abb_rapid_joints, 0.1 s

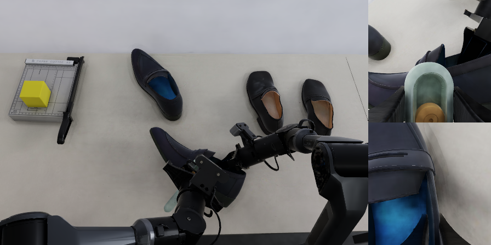R joints 0 115 -49 64 62 -79, 272 -142 44, -11 79 -61, 42 -52 -75, 7. L joints -78 104 -64 63 48 -77, 223 -66 150, 71 -21 -67, -55 -76 -34, 42. Camera -11 3 859, 47 -5 -88, -4 -100 4
T_ROB_R: MoveAbsJ [0.0,115.5,-48.6,63.6,62.1,-79.4], vmax, fine, tool0;
T_ROB_R: g_MoveTo 7.1;
T_ROB_L: MoveAbsJ [-77.5,103.7,-63.8,63.4,48.5,-76.7], vmax, fine, tool0;
T_ROB_L: g_MoveTo 42.4;

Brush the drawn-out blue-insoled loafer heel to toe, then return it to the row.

T_ROB_R: g_MoveTo 0.0;
T_ROB_L: MoveAbsJ [-82.7,109.3,-68.0,67.3,51.1,-79.7], vmax, fine, tool0;
T_ROB_L: g_MoveTo 0.1;
